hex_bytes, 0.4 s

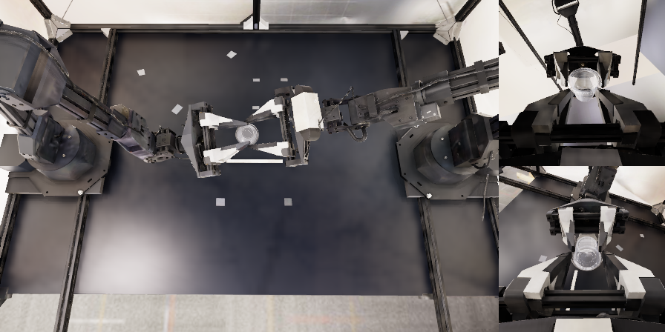R 2 582 263, -93 37 -5, -15 -24 96, 44. L -13 574 258, 96 -29 5, -12 -26 96, 32. Camera 766, 0 95 31, 100 0 0

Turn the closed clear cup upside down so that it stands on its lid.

8097F07F684174FACE55D80F8108007E8754538A15
